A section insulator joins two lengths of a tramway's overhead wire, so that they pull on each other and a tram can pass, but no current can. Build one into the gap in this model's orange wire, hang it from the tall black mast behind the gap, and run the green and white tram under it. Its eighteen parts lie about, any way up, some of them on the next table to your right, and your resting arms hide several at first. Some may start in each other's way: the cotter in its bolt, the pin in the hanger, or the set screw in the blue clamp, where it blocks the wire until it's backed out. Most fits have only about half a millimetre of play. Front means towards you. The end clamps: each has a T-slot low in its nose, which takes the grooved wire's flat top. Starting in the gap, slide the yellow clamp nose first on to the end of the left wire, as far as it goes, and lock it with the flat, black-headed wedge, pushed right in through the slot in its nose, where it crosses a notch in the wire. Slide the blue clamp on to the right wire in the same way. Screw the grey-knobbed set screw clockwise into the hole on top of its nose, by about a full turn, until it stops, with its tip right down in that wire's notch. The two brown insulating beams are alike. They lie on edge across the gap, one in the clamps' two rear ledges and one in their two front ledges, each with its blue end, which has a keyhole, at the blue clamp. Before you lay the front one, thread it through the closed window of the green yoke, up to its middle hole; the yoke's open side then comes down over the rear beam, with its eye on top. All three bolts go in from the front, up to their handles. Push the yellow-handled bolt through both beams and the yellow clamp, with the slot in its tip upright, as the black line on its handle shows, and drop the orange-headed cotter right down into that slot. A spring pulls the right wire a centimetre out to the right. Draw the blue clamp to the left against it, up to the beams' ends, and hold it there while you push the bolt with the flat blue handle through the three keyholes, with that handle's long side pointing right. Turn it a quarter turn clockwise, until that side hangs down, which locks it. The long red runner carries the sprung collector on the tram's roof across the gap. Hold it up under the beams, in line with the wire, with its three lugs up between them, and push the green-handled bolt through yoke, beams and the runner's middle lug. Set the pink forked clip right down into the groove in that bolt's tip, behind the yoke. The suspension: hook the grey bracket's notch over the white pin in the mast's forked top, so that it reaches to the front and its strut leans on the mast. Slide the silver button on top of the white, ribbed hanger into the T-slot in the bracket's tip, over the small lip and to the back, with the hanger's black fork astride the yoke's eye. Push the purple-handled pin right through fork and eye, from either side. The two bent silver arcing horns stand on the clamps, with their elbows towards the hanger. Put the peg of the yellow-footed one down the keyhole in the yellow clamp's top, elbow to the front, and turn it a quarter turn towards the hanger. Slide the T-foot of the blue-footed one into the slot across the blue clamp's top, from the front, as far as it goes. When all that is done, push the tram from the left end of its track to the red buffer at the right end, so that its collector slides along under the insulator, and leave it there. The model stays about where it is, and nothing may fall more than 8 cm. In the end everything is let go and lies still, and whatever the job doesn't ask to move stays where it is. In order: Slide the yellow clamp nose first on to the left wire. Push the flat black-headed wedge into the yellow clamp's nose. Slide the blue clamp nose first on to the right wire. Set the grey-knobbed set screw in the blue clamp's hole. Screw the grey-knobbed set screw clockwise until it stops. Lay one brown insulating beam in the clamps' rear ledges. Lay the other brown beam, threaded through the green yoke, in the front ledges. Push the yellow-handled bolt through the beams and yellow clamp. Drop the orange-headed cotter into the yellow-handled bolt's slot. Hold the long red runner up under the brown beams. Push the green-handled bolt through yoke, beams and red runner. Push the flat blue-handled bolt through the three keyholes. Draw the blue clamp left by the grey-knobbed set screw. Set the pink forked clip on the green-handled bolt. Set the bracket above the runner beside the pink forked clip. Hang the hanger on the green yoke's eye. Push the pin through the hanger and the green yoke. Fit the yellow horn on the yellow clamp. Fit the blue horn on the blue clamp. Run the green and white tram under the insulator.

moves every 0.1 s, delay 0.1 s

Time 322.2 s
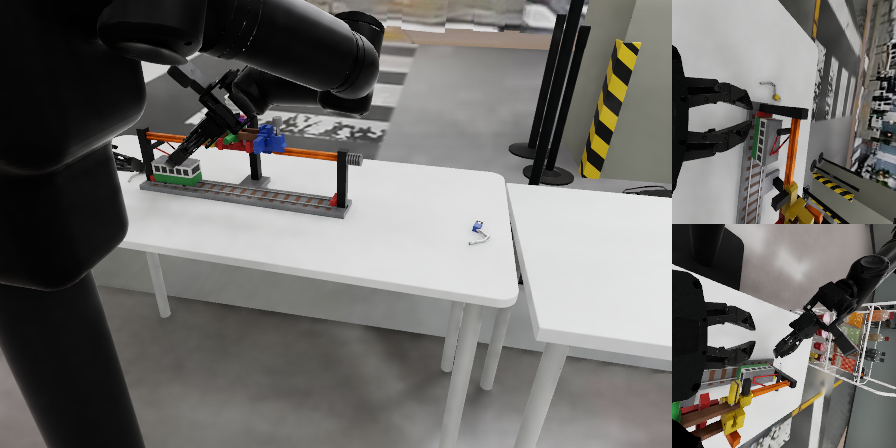C531 R407603496425563519515488598022e506536418 L371621528521562576598491481021e301548425

L462514535496486499500
L471514532497488499500
L484512524498491500500e518512508
L491510517498494500500
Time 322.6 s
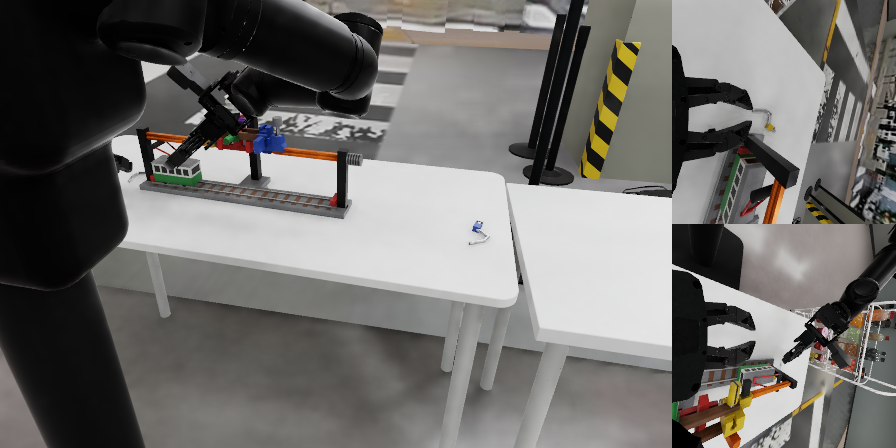C531 R407604496425563520515488598022e506536418 L360627540508566575599490498021e305550428

L496504509499497499500
L496500504
hold
hold
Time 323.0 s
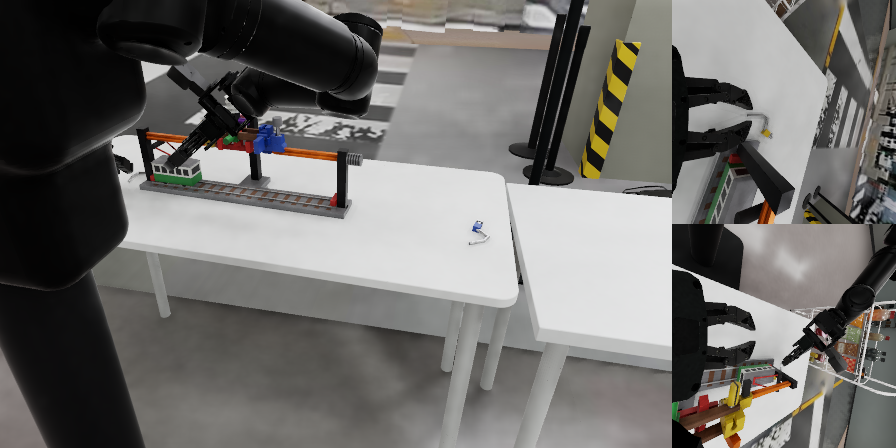C531 R407604496425563520515488598022e506536418 L359629542507566574599489500021e309552430

hold
L500504506500498500500
L501509511500496501500
L503510513500496501500
L502511513500497500500
L500510511
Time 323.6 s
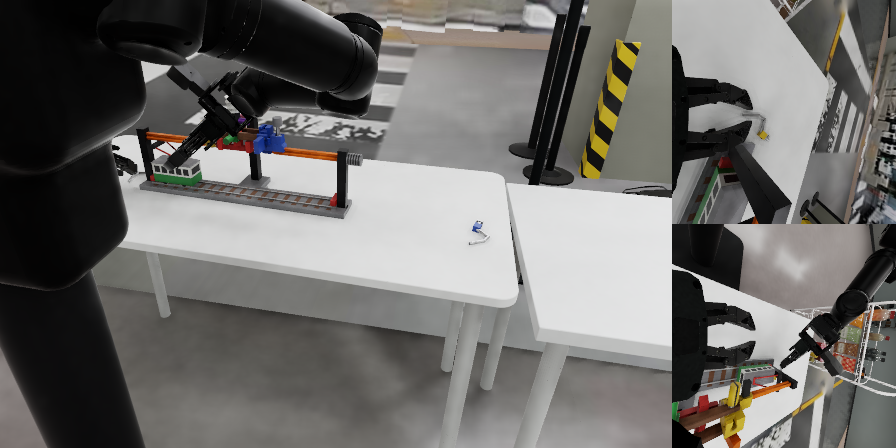C531 R407604496425563520515488598022e506536418 L360632547503566575599490505020e314554432

L499508509
L499507507
L500506507
L501505504500500500480
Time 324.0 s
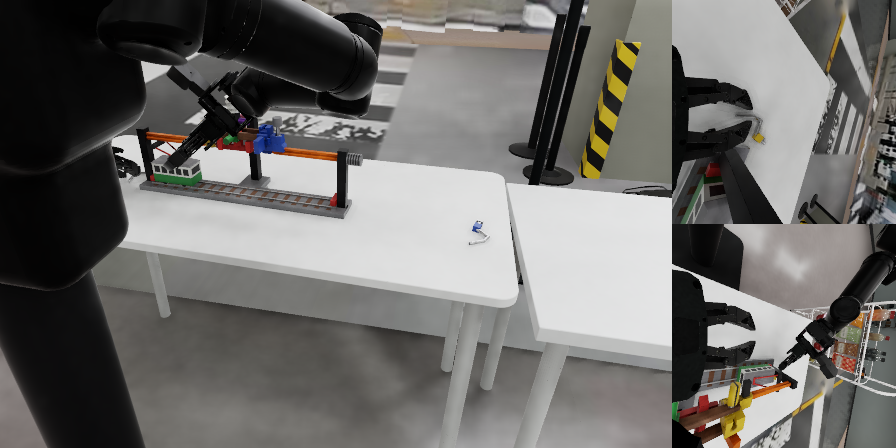C531 R407604496425563520515488598022e506536418 L359635550503566575599490506020e318555434

L501502501500500500480
L500500500500500501486
L500500500500500501495
L501500499500500500495
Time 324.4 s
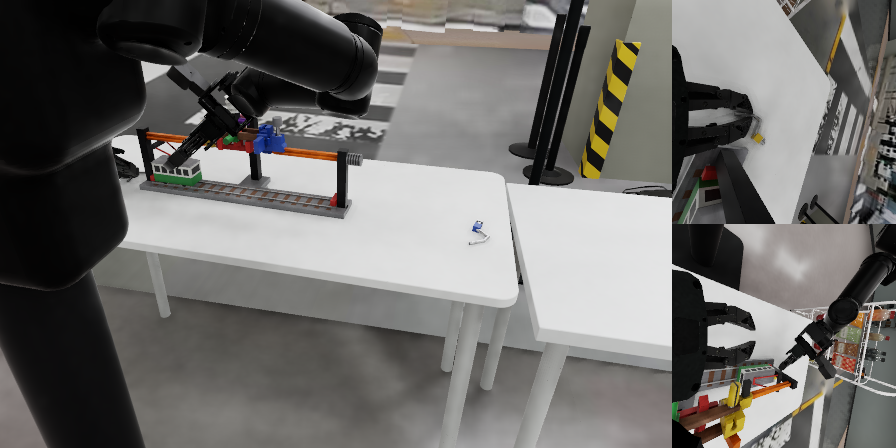C531 R407604496425563520515488598022e506536418 L359635551502566575599490506006e319555435

L501501499500500500495
L501496499
L501491498
L499487496
L497485494
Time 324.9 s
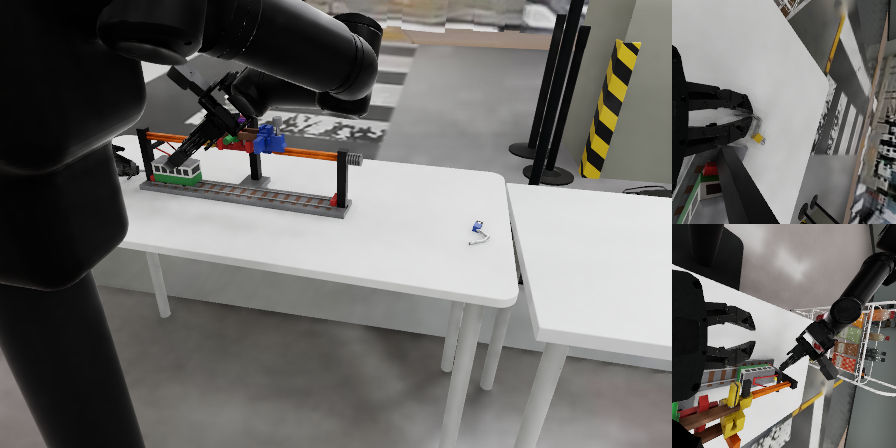C531 R407604496425564520515488598022e506536418 L359632550502566575599490506006e317554434

L497487494
L498489494
L499494496
L499498498
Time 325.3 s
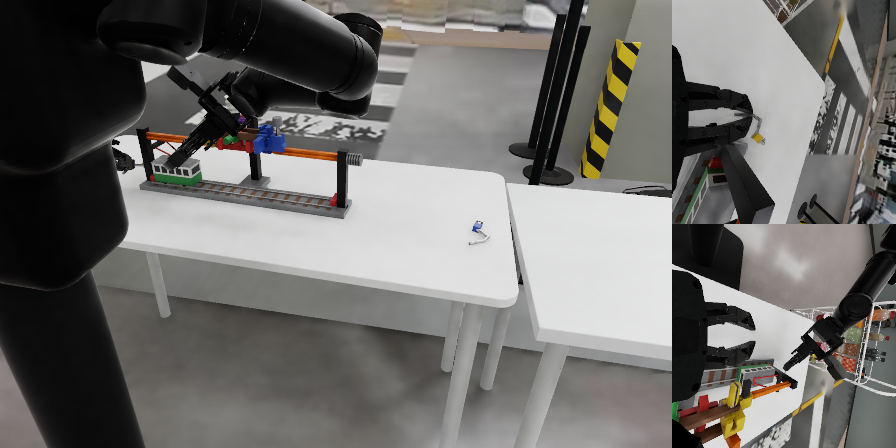C531 R407604496425564520515488598022e506536418 L359628548502566575599490506006e313553433

hold
hold
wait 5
L494498493502502502495
L488497486504504504495
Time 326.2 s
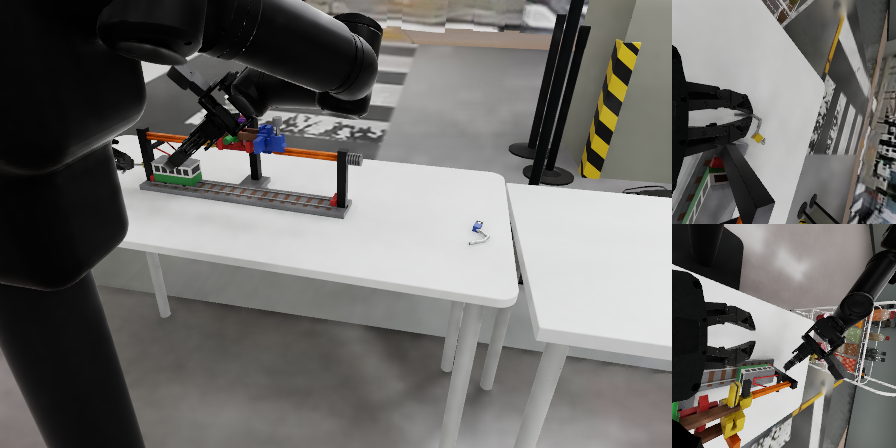C531 R407604496425564520515488598022e506536418 L358627547502565576599491505006e311552431

L487498481506506507495
L491498478507508508495
L494498477507509508495
L495498478508509509495
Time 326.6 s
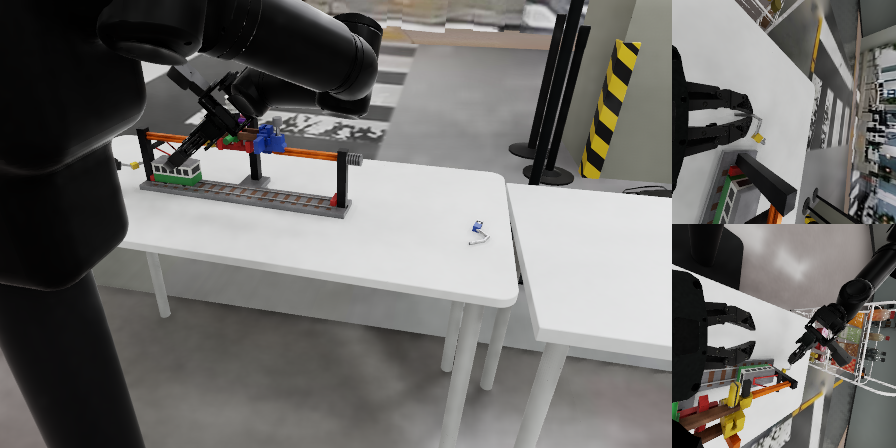C531 R407604496425564520515488598022e506536418 L352625540503557582600503495006e303550425

L498499479508509509495
L500500479507509508495
L500499480507509508495
L501498481508509509495
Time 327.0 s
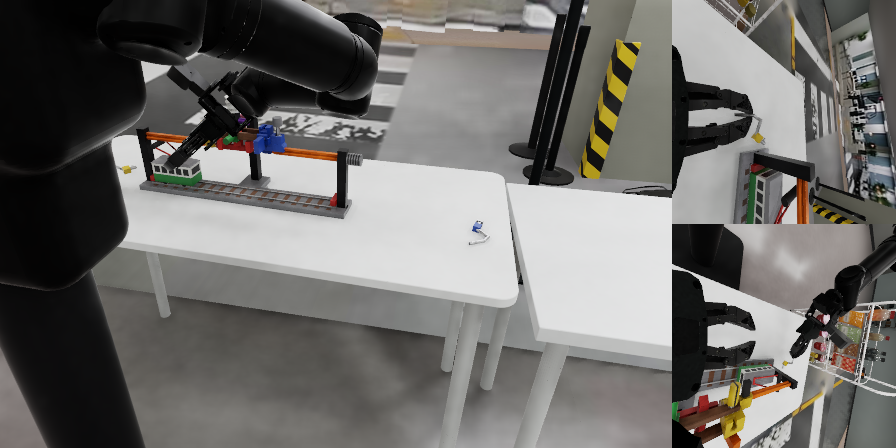C531 R407604496425564520515488598022e506536418 L350623533507547588597517483006e297548420

L502499482508509509495
L503500482507508508495
L503499483508508508495
L504498484508509509495
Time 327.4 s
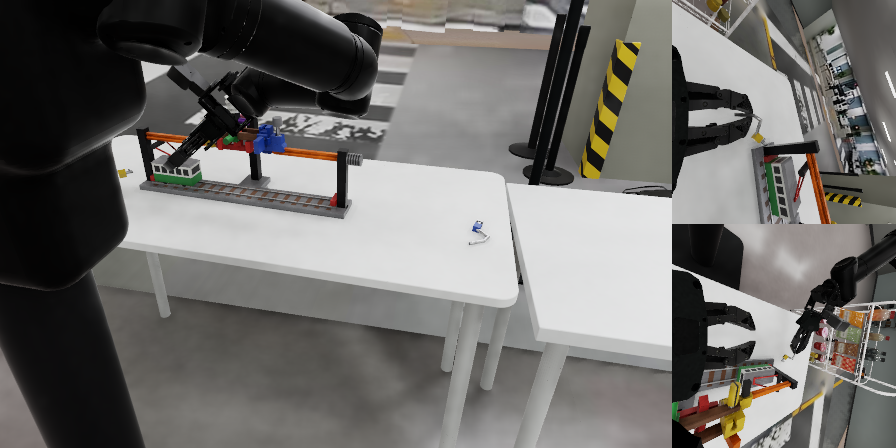C531 R407604496425564520515488598022e506536418 L351621527513536592591532475006e295546417

L504500484507508509495
L504499485508508509495
L506499485508508509495
L504500485507508509495
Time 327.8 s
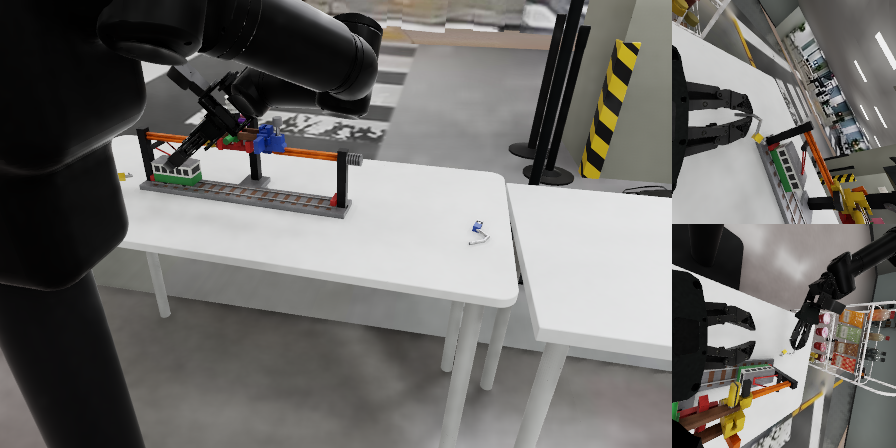C531 R407604496425564520515488598022e506536418 L354619521520527594582548469006e293546415

L506498486508508509495
L506498487508508509495
L507499487507508509495
L507499488508508509495
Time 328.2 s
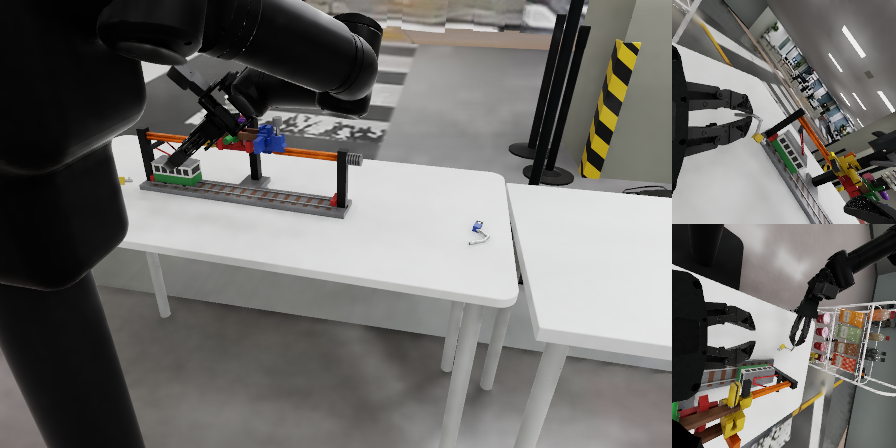C531 R407604496425564520515488598022e506536418 L357617516528518594571562467006e293545414

L508499488508508509495
L509499489508508509495
L510498490508509509495
L510498491508508509495
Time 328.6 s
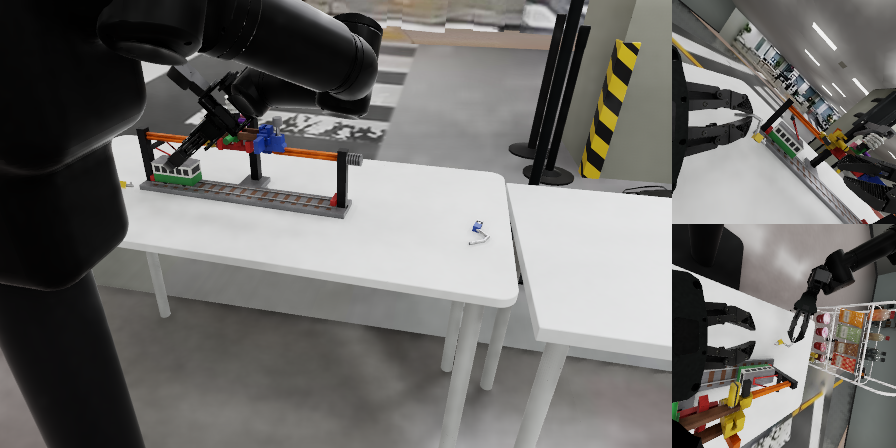C531 R407604496425564520515488598022e506536418 L361616511538511592557575467006e292545414

L510497491508508509495
L512497491508508509495
L511497493508508509495
L512497493508508509495
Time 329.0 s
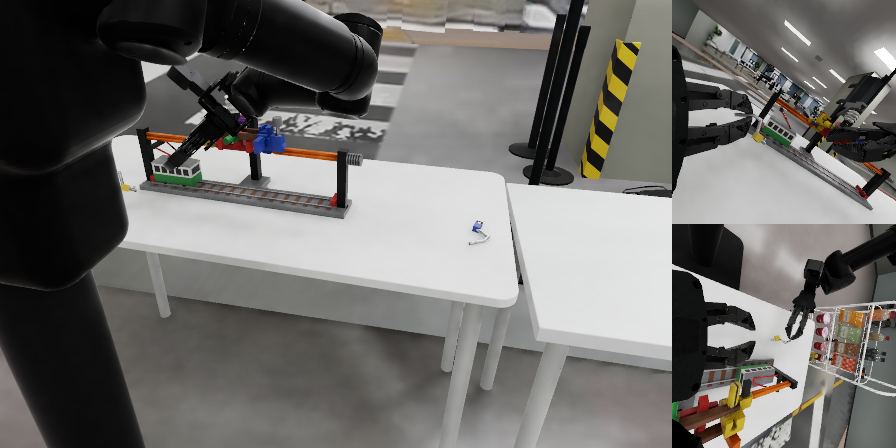C531 R407604496425564520515488598022e506536418 L366614507548505587543585471006e292545415

L512497493509508509495
L514497493509508509495
L515497494508508509495
L516496494508508509495
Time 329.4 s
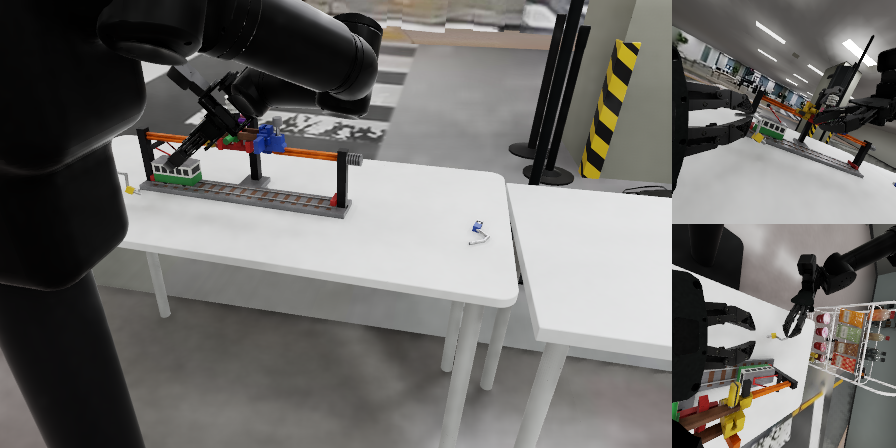C531 R407604496425564520515488598022e506536418 L372613504558501582528594479006e293545416

L516496494508508509495
L516496494508508509495
L517496494509509509495
L518496495509509509495
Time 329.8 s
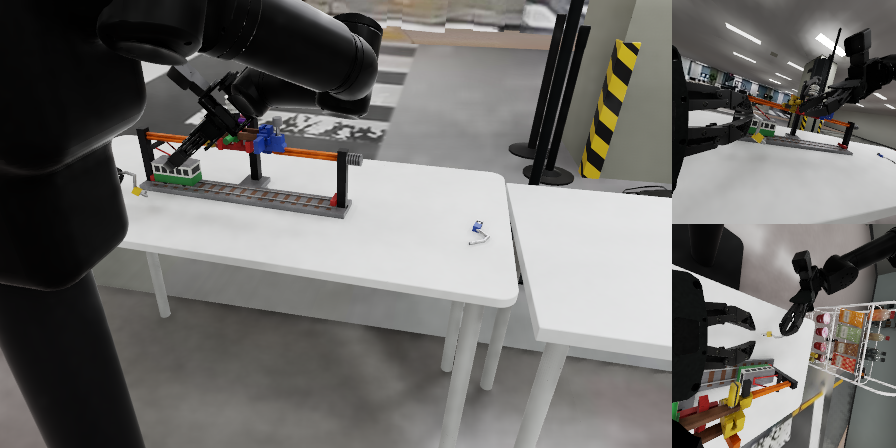C531 R407604496425564520515488598022e506536418 L379611501568500574513599489006e293544417

L518497496508508509495
L518496496508508509495
L520496496508508508495
L518496497507507507495
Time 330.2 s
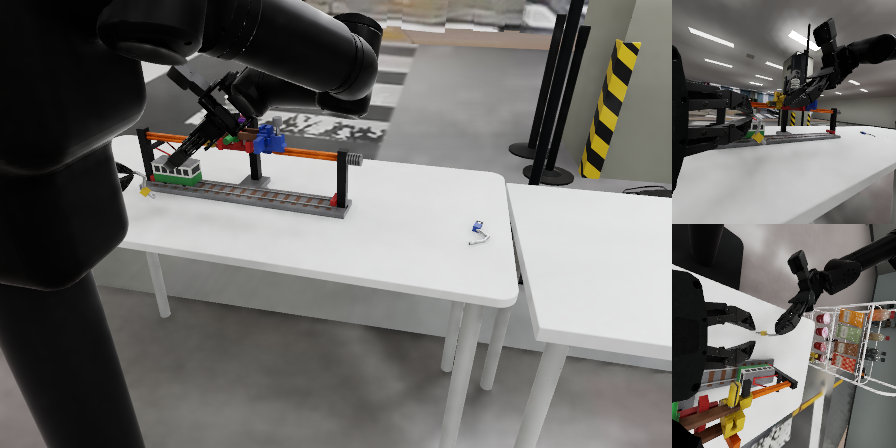C531 R407604496425564520515488598022e506536418 L386610499576501565498600500006e294544419

L513497498505505505495
L510498498504504504495
L510499498504504504495
L510498498503504503495
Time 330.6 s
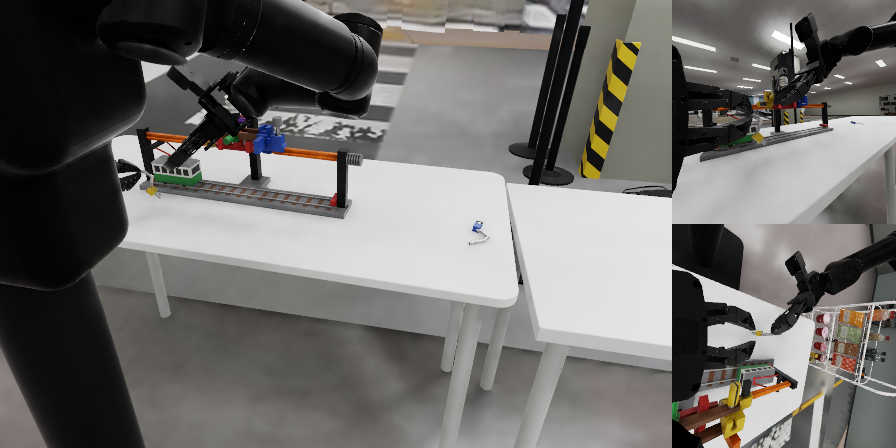C531 R407604496425564520515488598022e506536418 L390609498580502560492599508006e294544420

L509498499503503503495
L506499499502502502495
L507499499502503502495
L508499498503503503495
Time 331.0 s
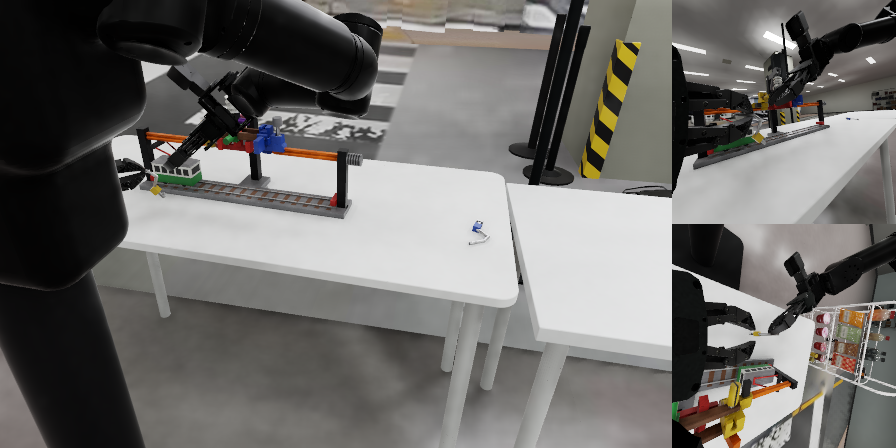C531 R407604496425564520515488598022e506536418 L393608498582503557489599512006e295544421

L506499499502502503495
L504500499
hold
hold
